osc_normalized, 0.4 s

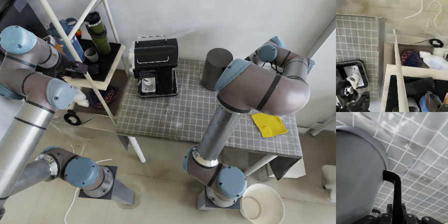R 561 -336 131, -16 63 -76, -94 -34 -9, 15. L 371 363 397, 43 1 -90, 2 100 1, 88. Camera -160 -89 1030, 49 6 -87, 7 -100 -3

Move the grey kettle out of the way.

[-0.011, 0.008, 0.111, 0.000, 0.000, 0.000, 1.00, 0.000, 0.000, 0.000, 0.000, 0.000, 0.000, -1.00]
